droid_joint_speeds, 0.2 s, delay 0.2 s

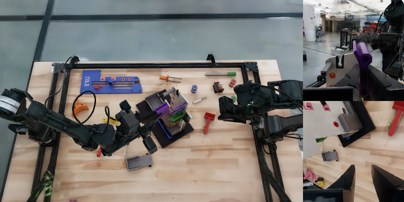R joints -3 49 52 -58 -1 89, 9 -236 219, 2 58 -82, -3 -82 -58, 19. L joints -18 95 53 48 -50 1, -10 -3 308, 53 -84 7, -85 -53 6, 7. Camera -310 11 1041, 43 1 -90, 0 -100 -1

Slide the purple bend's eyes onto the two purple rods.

[0.00, 0.00, 0.00, 0.00, 0.00, 0.00, 0.76, -0.01, 0.02, -0.02, -0.03, 0.02, -0.06, 1.00]
